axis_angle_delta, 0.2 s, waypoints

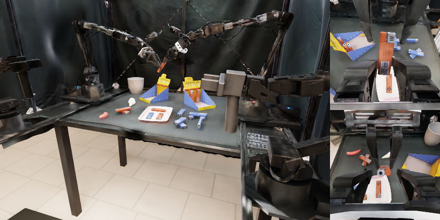R 2 -26 275, 0 82 -58, 100 0 -1, 45. L 1 10 247, 0 -81 -59, -100 -5 7, 24. Camera -979 -378 350, 89 33 -32, 35 -94 0

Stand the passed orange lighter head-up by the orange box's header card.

right position: 0.0 0.0 0.0; rotation: 0.39 -0.29 0.87 0.1; gripper: 4.7
left position: -0.1 -0.2 0.3; rotation: -0.57 -0.70 -0.43 0.6; gripper: 0.0
